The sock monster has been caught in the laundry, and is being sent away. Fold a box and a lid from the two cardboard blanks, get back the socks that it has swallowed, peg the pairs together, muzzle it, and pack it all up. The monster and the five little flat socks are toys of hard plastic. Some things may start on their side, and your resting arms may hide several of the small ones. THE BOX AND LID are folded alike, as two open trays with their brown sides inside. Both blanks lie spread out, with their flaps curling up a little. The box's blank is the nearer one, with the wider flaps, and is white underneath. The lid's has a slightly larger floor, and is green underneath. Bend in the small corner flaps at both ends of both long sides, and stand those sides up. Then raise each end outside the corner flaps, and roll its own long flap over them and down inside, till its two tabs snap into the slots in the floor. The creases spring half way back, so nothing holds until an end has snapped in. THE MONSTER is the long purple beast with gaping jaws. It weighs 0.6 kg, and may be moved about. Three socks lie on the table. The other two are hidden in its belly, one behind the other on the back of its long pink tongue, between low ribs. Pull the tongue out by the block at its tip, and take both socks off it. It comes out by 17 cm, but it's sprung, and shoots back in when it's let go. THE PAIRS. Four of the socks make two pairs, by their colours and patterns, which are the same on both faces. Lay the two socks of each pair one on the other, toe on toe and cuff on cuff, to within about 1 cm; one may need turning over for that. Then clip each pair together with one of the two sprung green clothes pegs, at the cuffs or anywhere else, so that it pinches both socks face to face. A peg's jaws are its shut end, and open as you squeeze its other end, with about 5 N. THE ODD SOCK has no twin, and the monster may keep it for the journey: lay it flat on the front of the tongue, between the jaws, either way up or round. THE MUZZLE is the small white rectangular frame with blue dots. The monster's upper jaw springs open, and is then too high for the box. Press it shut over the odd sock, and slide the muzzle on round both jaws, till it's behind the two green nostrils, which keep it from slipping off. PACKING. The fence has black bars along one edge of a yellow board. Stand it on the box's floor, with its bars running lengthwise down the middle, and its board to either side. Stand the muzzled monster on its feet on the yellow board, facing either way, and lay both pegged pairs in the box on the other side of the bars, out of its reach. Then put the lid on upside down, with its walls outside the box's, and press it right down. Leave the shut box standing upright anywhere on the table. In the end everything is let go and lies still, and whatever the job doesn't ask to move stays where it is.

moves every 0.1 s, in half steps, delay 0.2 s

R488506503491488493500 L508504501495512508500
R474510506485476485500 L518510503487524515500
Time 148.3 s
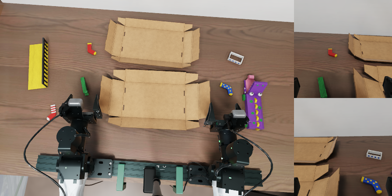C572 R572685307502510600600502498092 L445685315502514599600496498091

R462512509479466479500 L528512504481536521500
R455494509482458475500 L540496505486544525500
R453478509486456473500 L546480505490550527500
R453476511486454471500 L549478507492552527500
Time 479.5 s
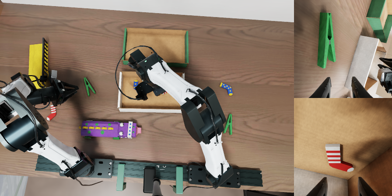C572 R520716336533593516454500589032 L430711329570559540550419531023

R504502496
R504502496
R504502496
R504502496
R504502496
R507518491
R511528487500498500500
R509528489
R506518494
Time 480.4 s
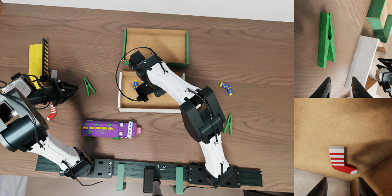C572 R521719335534593515454503589032 L430711329570559540550419531023

R500510502
R498508504504498502500
R498508504
R498508504
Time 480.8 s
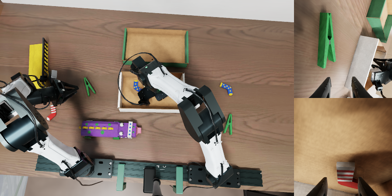C572 R522724333535593514453504588032 L430711329570559540550419531023

R498510502
R498514502
R498514502
R500510500
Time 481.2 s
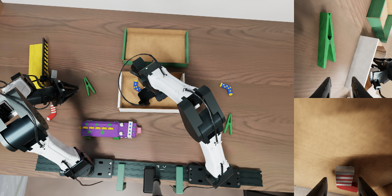C572 R522725333534593516452503588032 L430711329570559540550419531023

R500506500
R498504502
R498504502
R498504502
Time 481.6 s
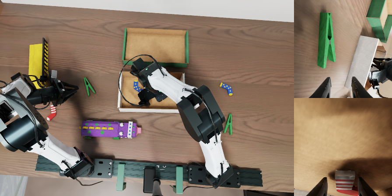C572 R522726333534593516452503588032 L430711329570559540550419531023

R498504502
R498504502
R498504502
hold
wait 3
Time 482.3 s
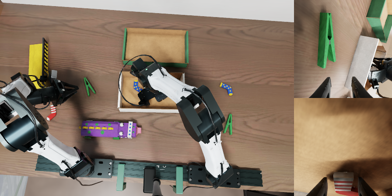C572 R522727333534593516452502588032 L430711329570559540550419531023

hold
R500500500500500500468 L514496495514508503500
R500500500500500500468 L527494490528514506500
R500500500500500500483 L541490483539520509500
R500500500500500500483 L551486481545522507500
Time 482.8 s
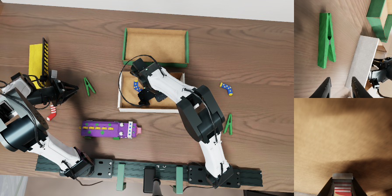C572 R522727333534593516452502588018 L430711329570558541551419528023

R500500500500500500483 L555482482549524507500
L561482482548526505500
R500486500 L563482482548528505505
R500472500 L561482482550528505505
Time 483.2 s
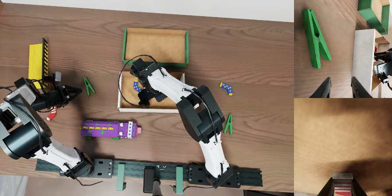C572 R522727333534593516452502588018 L435710327570554546558419506023

R498442502 L559482482550526505500
R494414506 L559482482548526503500
R485412519511500507490 L549484485536520502500
R479400519511502519490 L549484483538520501500
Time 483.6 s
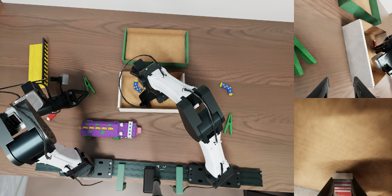C572 R524726331537592512452508588018 L442708324573547549562424480028

R481388513508504526490 L551484481542522503500
R476396504501510538490 L559484478544526503500
R470414498497514550490 L561482478546526503500
R473432490490518557490 L561482476548526503505
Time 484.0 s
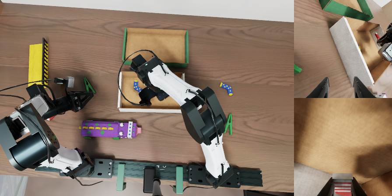C572 R523717330536593510452509588018 L447707323576540550562432460028

R475440482486518559490 L560482474548526503505
R472442474484518559490 L560482472548526503500
R472444468482516559490 L560482472546526503500
R472448466480516561490 L560482470546528503500
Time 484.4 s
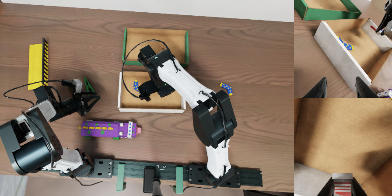C572 R521711329515599502459504591018 L454705321580533550559449438032

R472448466480516561490 L558482470544528501500
R472446468482516561490 L558484468544526501500
R468442470484516561490 L558484468546526503500
R466438470482516561490 L560486464540526501505
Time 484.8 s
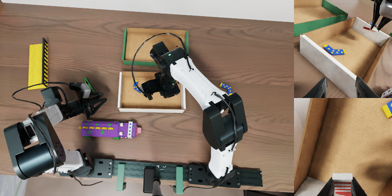C572 R519708324491599490466507594018 L461703319585525547553470420032

R466438470482516563490 L558488464538528499505
R468438470484518563490 L558490462536528500500
R468436470484518563490 L556490462536526502500
R468430472482518563490 L555490458534526502500
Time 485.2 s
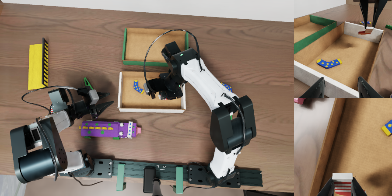C572 R517706319467592481473510596018 L468701317589519542543497410037

R468430474482518563490 L555492458532526502500
R470430474482518563490 L553494458532526502500
R472428474482518563490 L551496458530526504500
R472424474482518563490 L551502458526526504500
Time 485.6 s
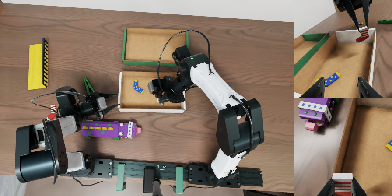C572 R514703314444579475478515597018 L476698315593514535531524408037

R472424476482520563490 L551500460532526506500
R474422476482520563490 L549502461534526506500
R476422476480522563490 L547506461533524508500
R480420477478522562490 L546510463535522510500
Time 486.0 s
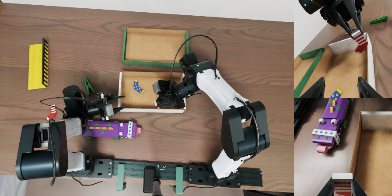C572 R511700309424560474482519596018 L483696311596511525518545412037

R482420477474520560490 L544508467537522510500
R489426485477514548490 L530508476529514508500
R495434490482510533490 L527508484520510505500
R498442498491506523490 L527506490512506503500
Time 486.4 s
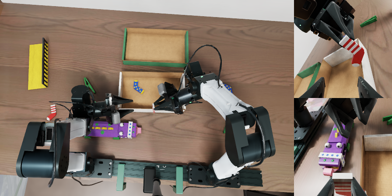C572 R508696306410538478485522596018 L490695307598511515505561421037

R500448502495506516490 L529512488504504504500
R502454502499504514490 L525518488496502504500
R502458502499504514490 L521518489492500503500
R502458502501504514490 L521518489490500503500
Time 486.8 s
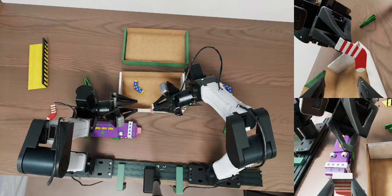C572 R508694305407531478486527595018 L494694307599511512501571430037

R504460502501504512490 L521520487488502503500
R504458502501504512490 L517520487488502503500
R504458504501504512490 L511518489490500503500
R504458504501504512490 L507514489490500501500
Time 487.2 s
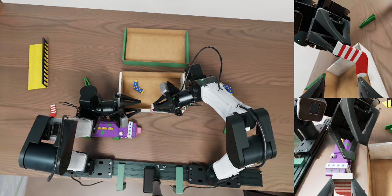C572 R507694305407530478486528595018 L497694307599511511500573431037

R504460504501504512490 L505512490490500501500
R504460504501504512490 L505514488488500501500
R502458504501504512490 L505514488488500501500
R502460504501504512490 L505514488488500501500
